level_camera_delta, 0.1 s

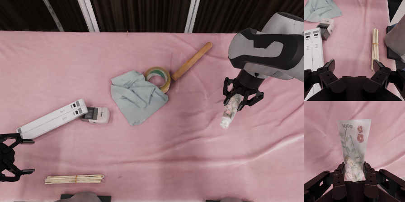R 295 760 282, -19 90 -39, 90 -1 -44, 37. L -385 765 99, 67 73 13, 18 1 -98, 83. Camera 871, 1 93 36, 100 -1 0

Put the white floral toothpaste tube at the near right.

R521501444501502501463 L484497556501485497501
